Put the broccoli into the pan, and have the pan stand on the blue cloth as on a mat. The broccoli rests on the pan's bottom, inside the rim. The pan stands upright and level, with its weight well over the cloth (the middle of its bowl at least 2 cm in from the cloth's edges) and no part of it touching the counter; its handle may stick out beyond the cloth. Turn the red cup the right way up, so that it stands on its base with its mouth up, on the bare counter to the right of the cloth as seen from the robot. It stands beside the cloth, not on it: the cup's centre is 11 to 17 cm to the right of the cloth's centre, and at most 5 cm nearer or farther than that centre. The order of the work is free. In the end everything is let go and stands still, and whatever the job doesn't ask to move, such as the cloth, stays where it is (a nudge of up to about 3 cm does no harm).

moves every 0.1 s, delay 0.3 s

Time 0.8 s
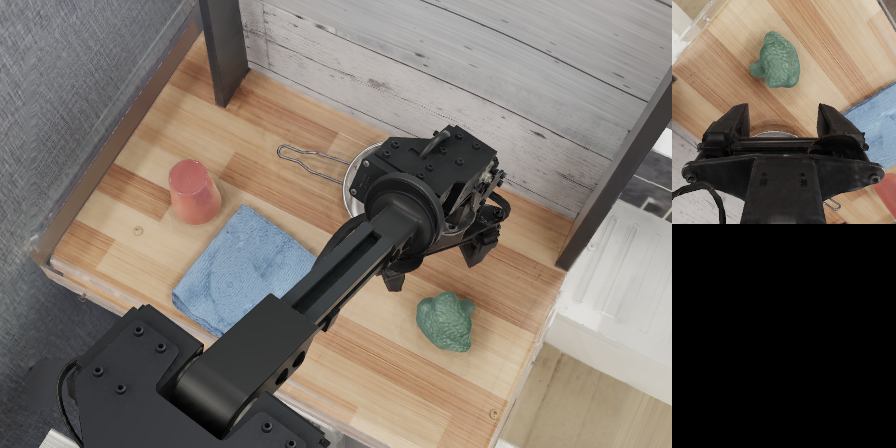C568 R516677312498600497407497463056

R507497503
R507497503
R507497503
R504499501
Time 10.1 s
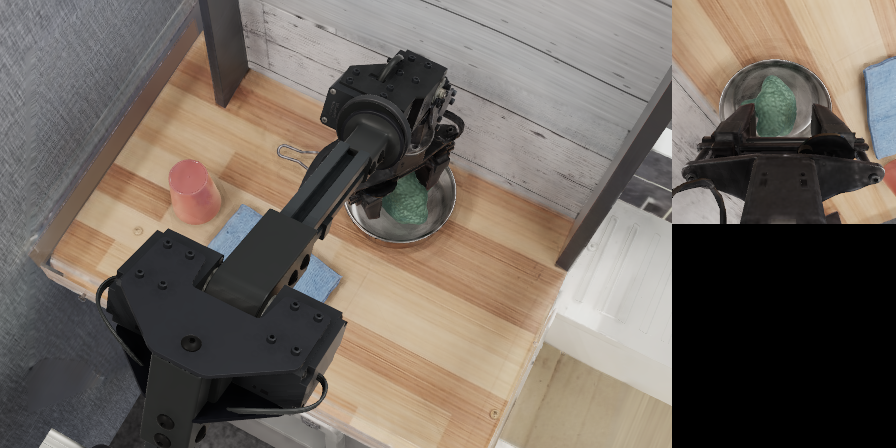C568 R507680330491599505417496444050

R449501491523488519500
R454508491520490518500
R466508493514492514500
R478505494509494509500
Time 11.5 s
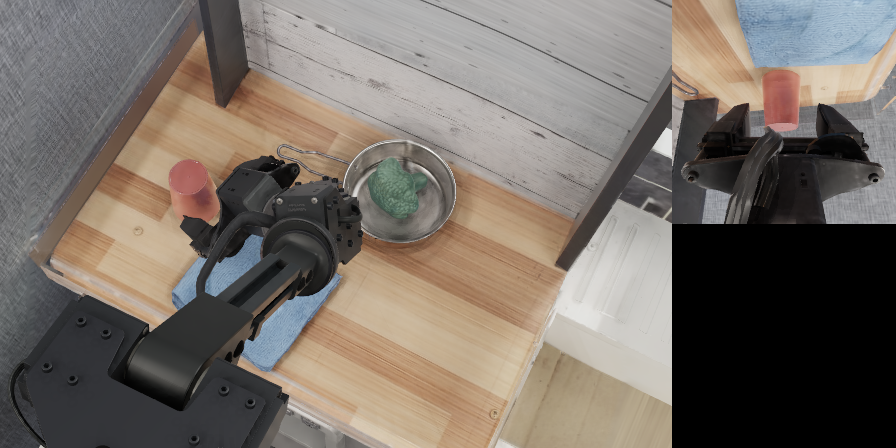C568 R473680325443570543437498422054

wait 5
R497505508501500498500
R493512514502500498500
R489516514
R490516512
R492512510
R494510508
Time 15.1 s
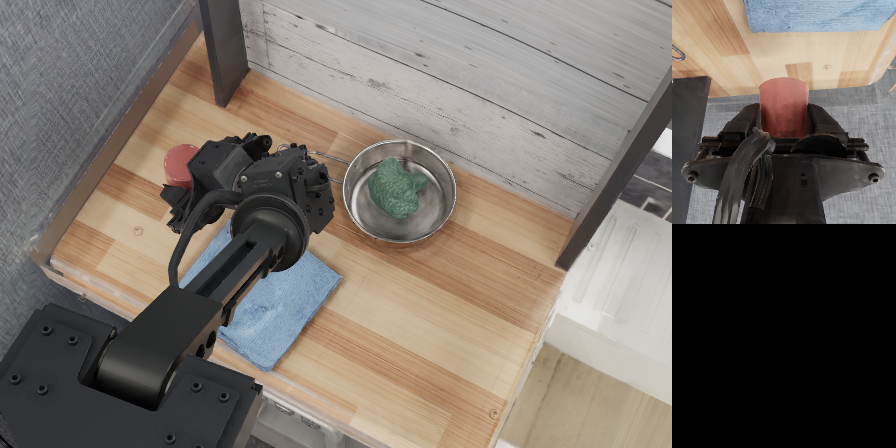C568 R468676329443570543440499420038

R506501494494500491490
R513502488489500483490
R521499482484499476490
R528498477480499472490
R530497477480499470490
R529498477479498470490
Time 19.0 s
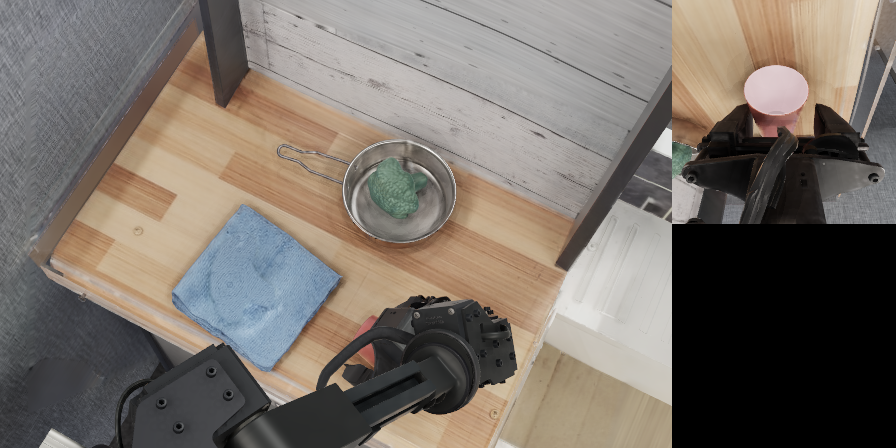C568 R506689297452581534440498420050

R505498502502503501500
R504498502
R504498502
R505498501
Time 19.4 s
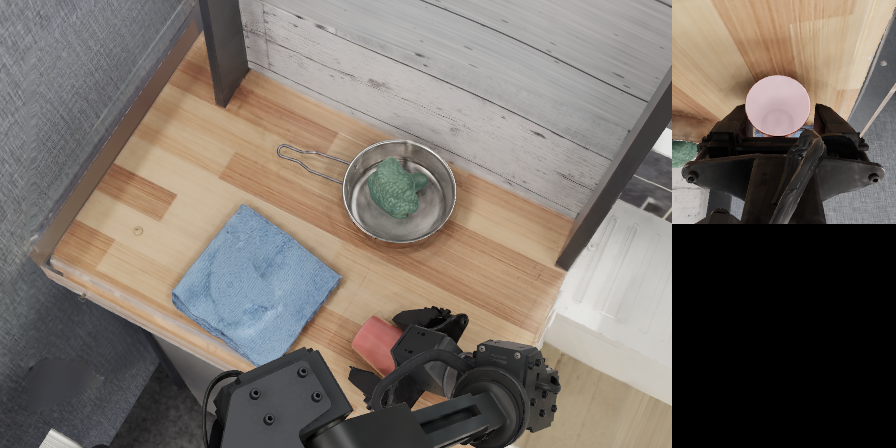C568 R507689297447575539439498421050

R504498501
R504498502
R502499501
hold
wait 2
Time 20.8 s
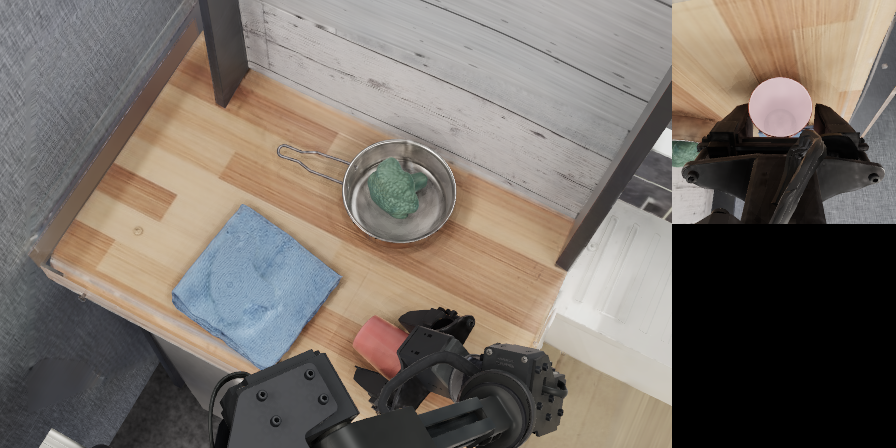C568 R508689297447574540438499421050

R500500498500499499460
R500500499499499499460
R500500499500499499460
R499494500494499491460
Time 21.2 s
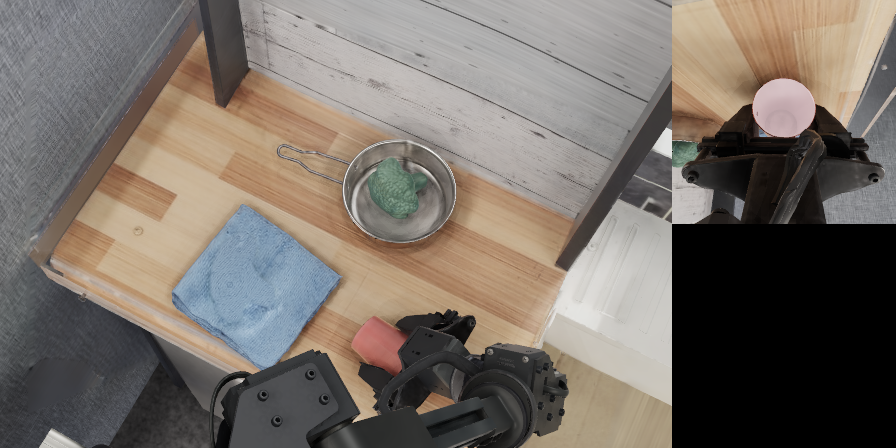C568 R508689296447575540438498421041

R498488501488499483490
R499485503485499476490
R497488503481497473490
R498491504480497471490
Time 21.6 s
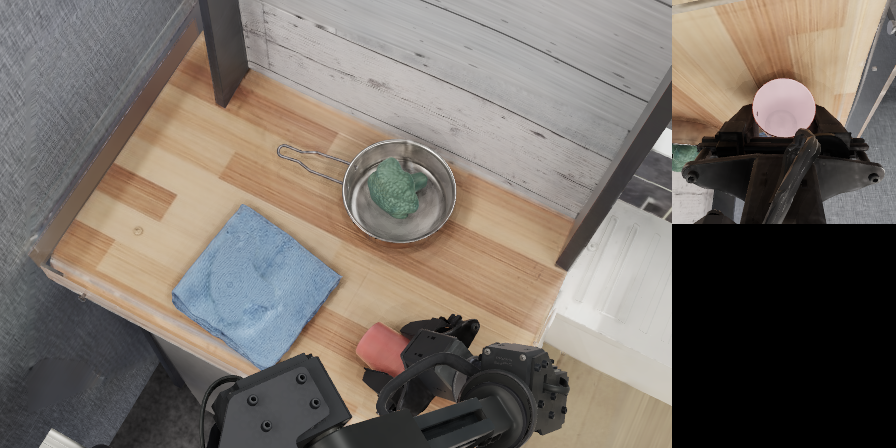C568 R510687295456583534437498423041

R497493505481497471490
R495497503479496473490
R494500501478496474490
R496501503478496473490
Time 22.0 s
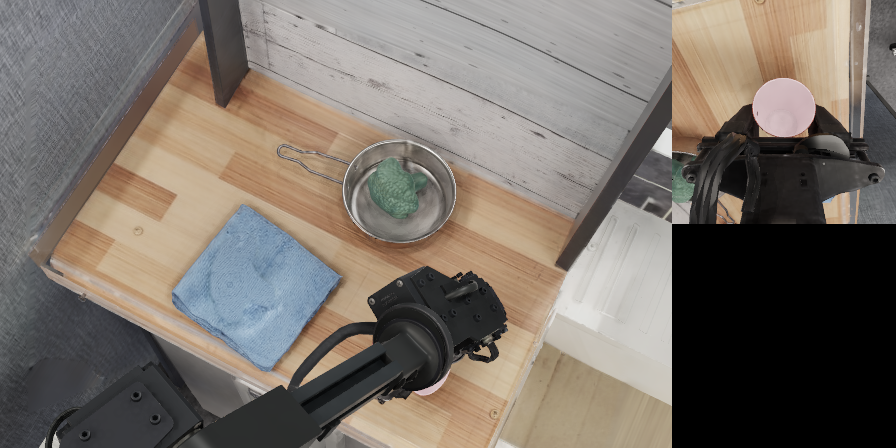C568 R512684294500600498436499423041

R497502505479497473490
R496505505481497477490
R495506503482497481490
R496508503489498487490
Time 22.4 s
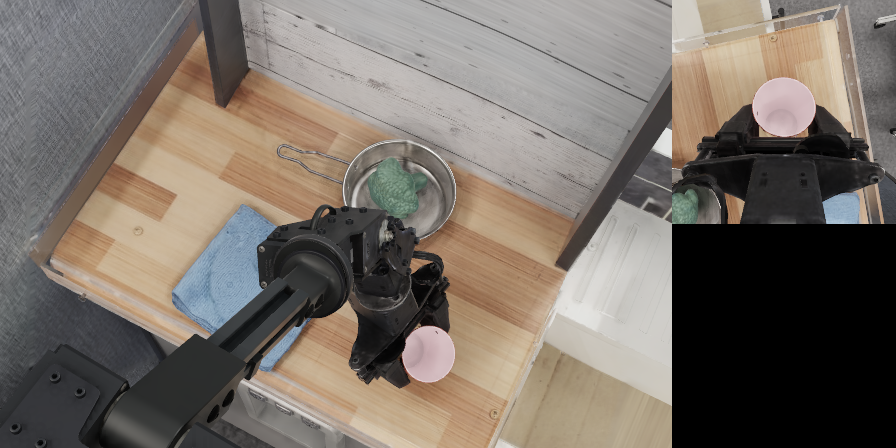C568 R514683293540587469437501422041

R496512503494498493490
R497508502497499497490
R497504501
R498500502
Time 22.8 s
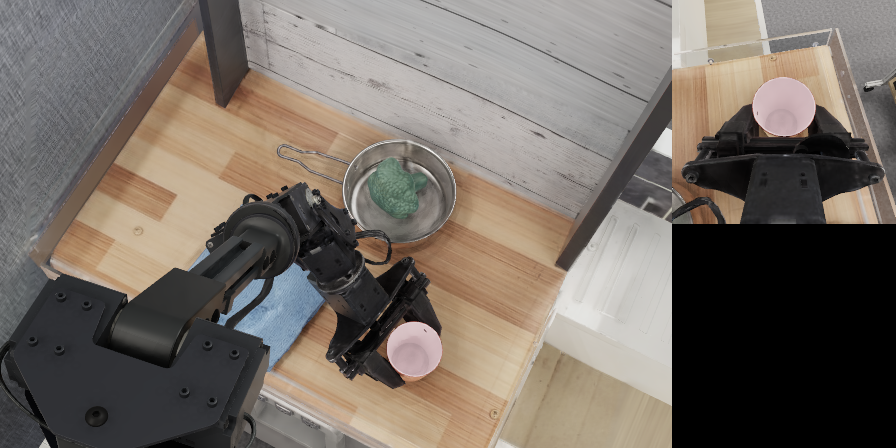C568 R514686294554574459438501421041

R499500502
R498500502
R498500501
hold
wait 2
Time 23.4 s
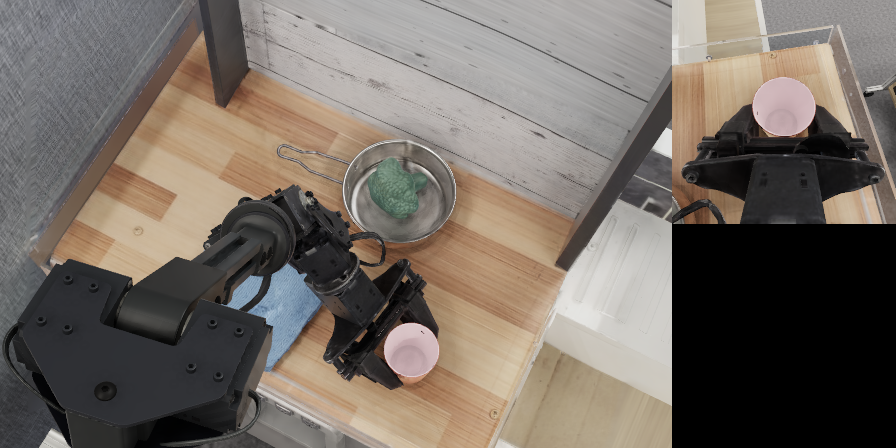C568 R513686294554573458439500421041

hold
R500500500500500500514
R500500500500500500514
R500500500500500500512
hold
R494489504501501501500
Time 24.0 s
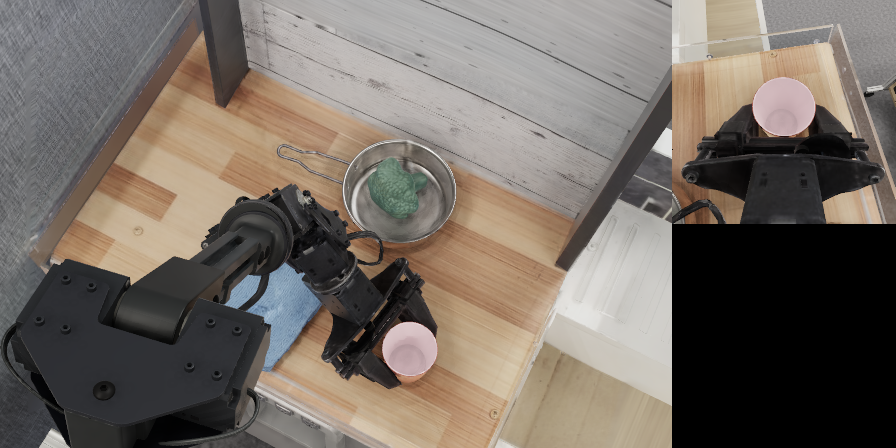C568 R513686294554573458439500421052

R488478507502501502500
R483474521506498508485
R481473534509495513485
R485483545513493518492
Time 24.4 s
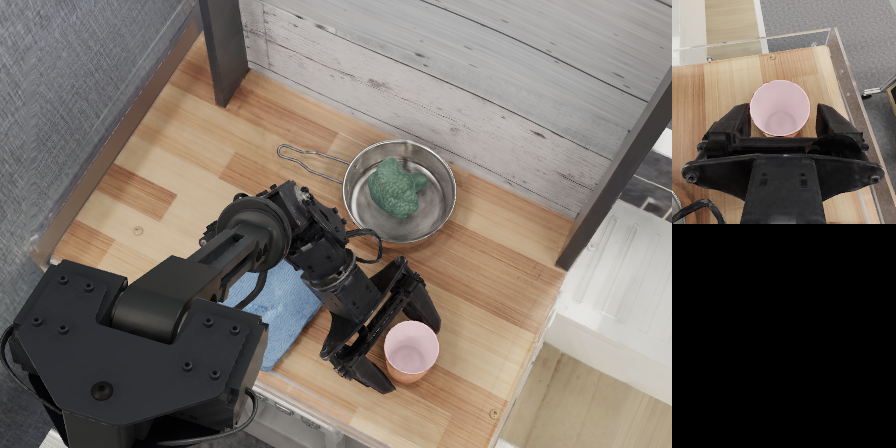C568 R511683295554572457438499421054

R488495550516492523500
R488502552516492524500
R487505552515492524500
R489510546513492522500
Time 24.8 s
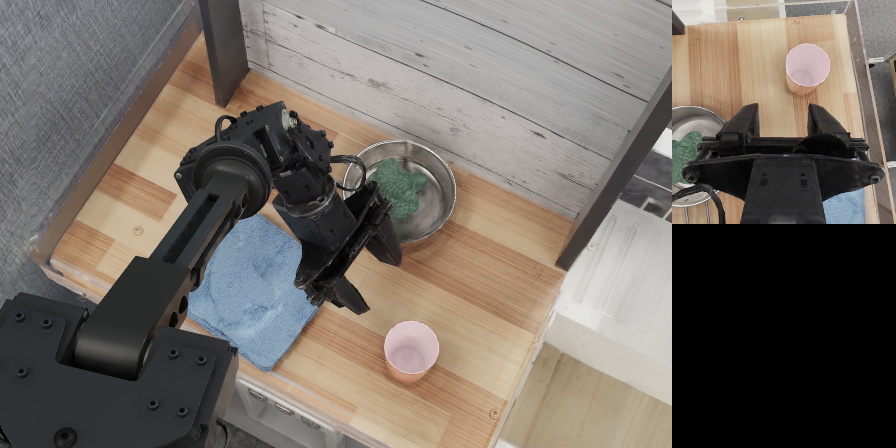C568 R503676315533592477450497413040

R493513540512494519500
R497512527508497513500
R499510516506499508500
R501505508504500504500
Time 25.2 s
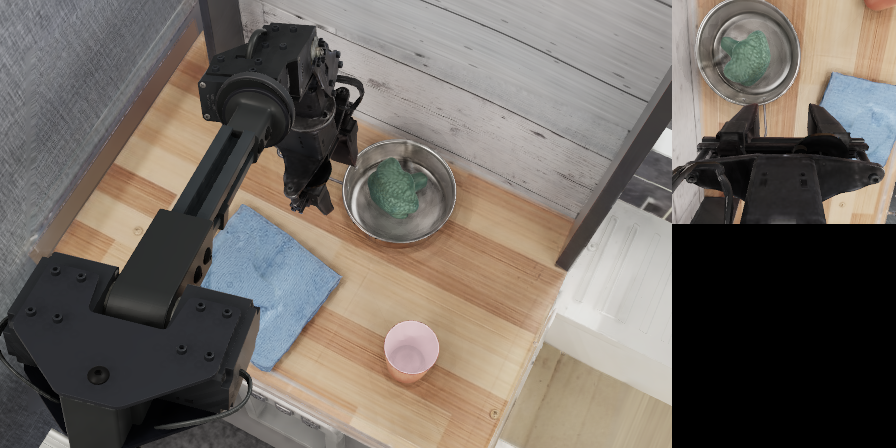C568 R496679332507600494462498408040

R503502502
R503500501
R503500501
R503500501
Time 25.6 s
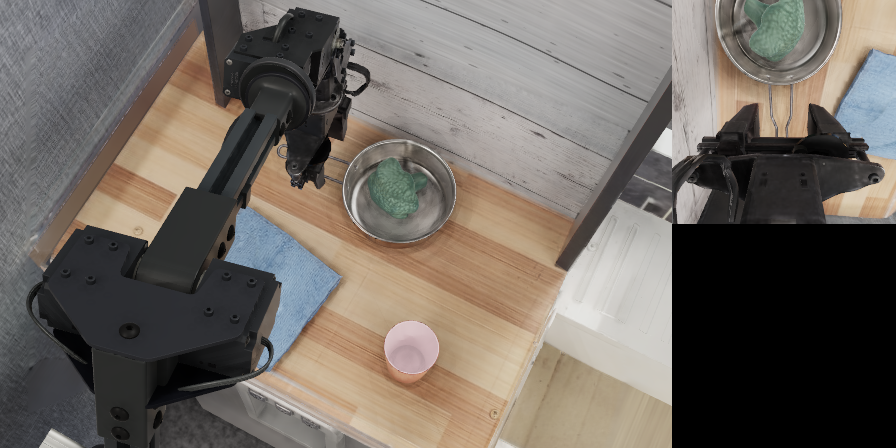C568 R495681336501600498464499407040

R503501500
hold
hold
hold
hold
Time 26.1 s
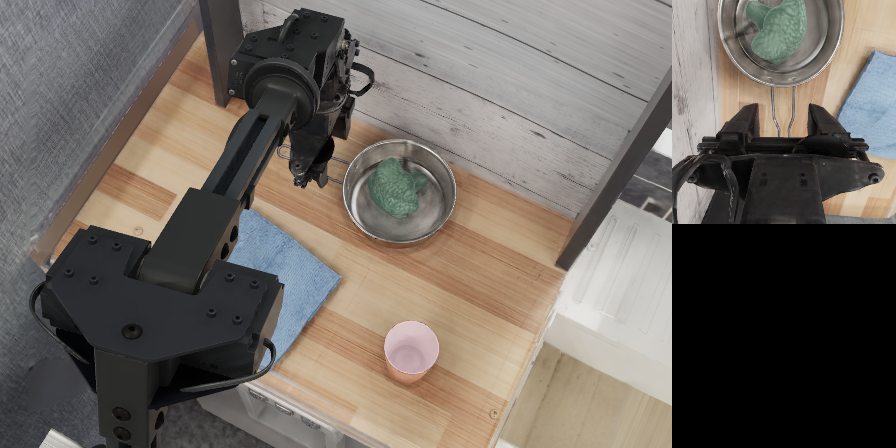C568 R496681336501600500463500407040

R500511498499500501500
R500523495498500501500
R499525495
R499521495
R499511497
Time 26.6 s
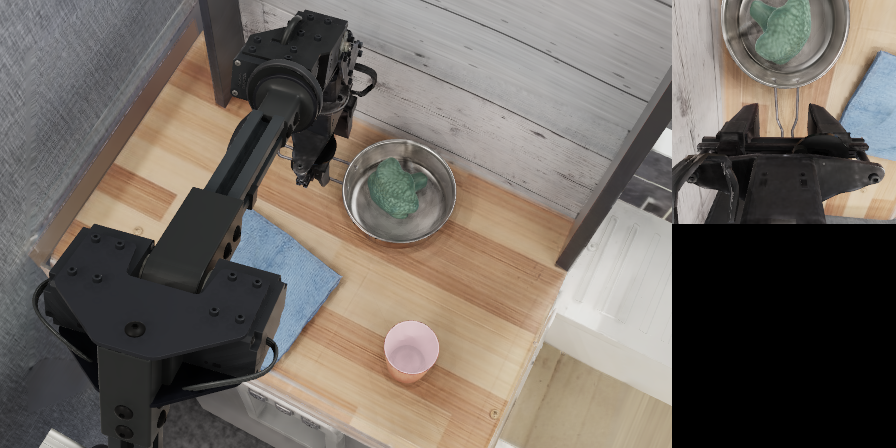C568 R496685337500600501463501407040

R499505497
R499502498
R499502498
R499501498499500500460
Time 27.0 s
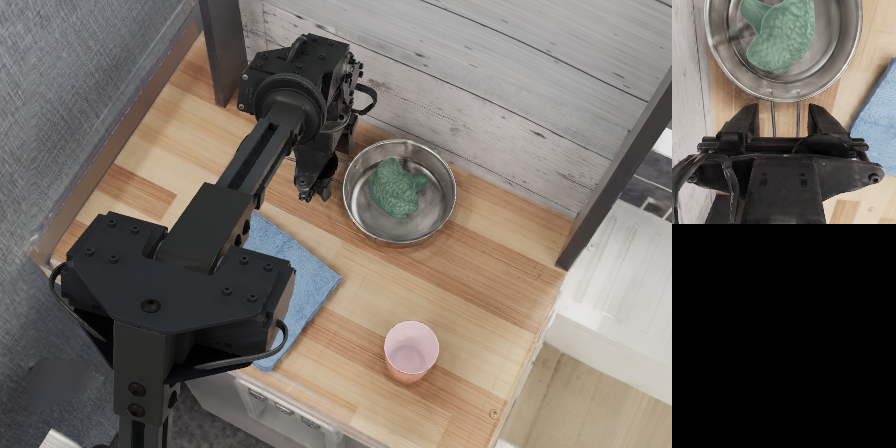C568 R496689336500600500463500407040

R499501498499500500460
R500500499500500500474
R500500500500500500479
R500484501500500500479
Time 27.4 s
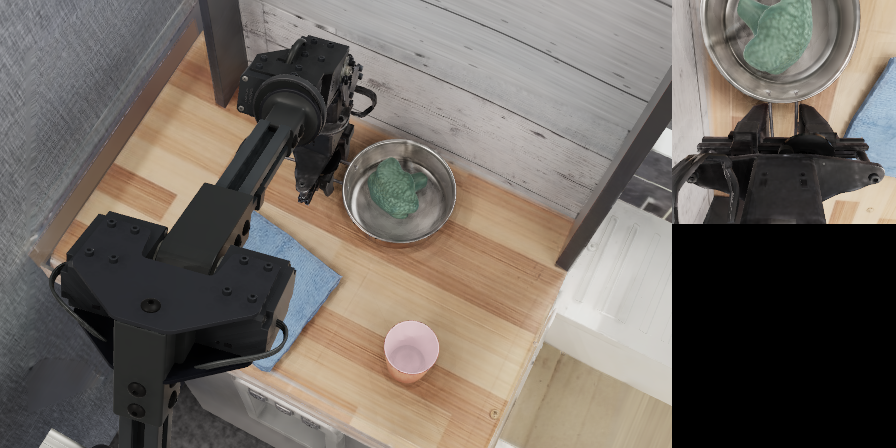C568 R496689336500600500463500407021

R500469502501500500479
R503468503502499498490
R505471504503499497490
R504481504502499497490
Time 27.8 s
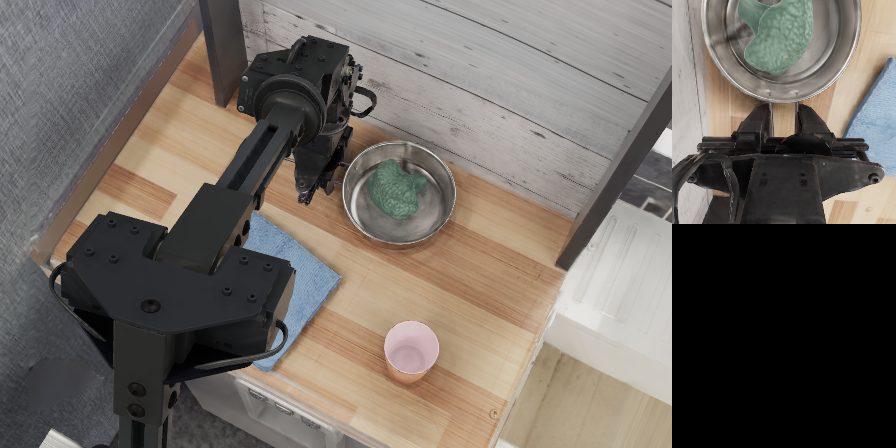C568 R496688334499600496463496407021

R503489504
R503491503
R503491503
R503491503
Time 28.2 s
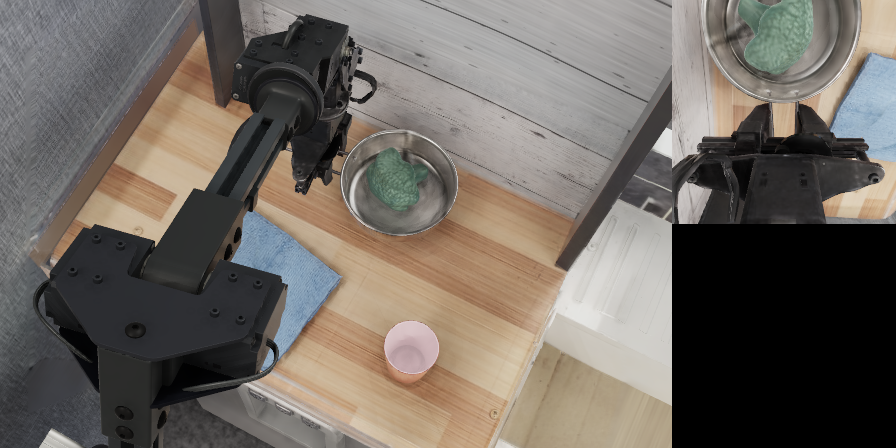C568 R496682335499600498463498407021

R503491503
R502494503
R501496502
R500498500
hold
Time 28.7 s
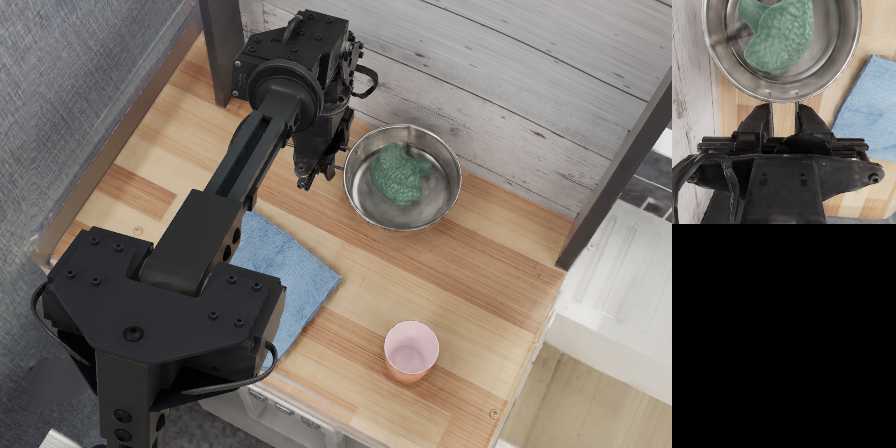C568 R497681336501600499464500407021

hold
hold
hold
R483502494500500501490
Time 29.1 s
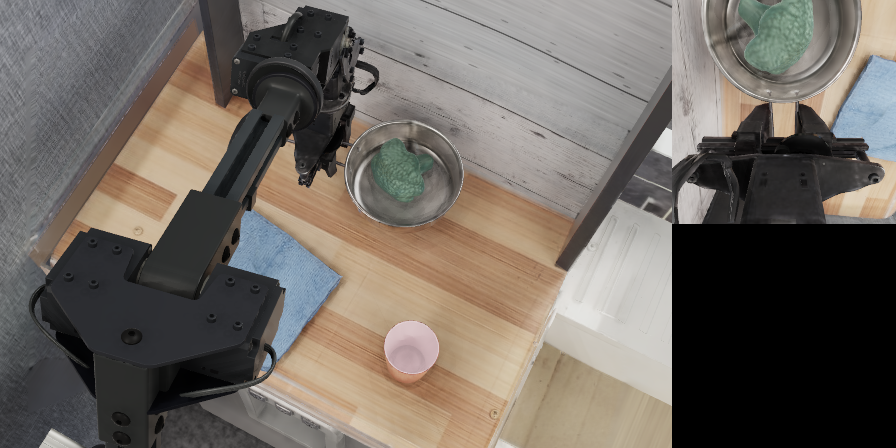C568 R497680335501600500463500407021

R466504487501499502490
R455503475
R443503471
R442501468500499502490
R444501468
R458511475499499502490
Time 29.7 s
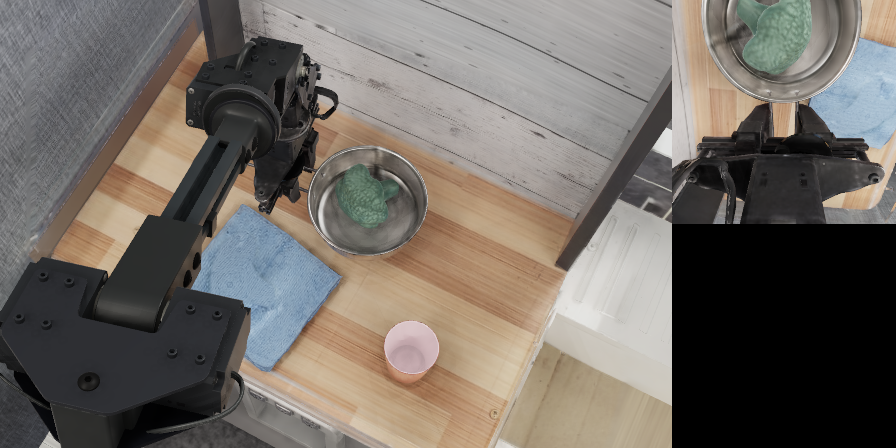C568 R484680327502600499463500407021

R471521482
R486522489
R494519494497501501490
R496513497497501501490
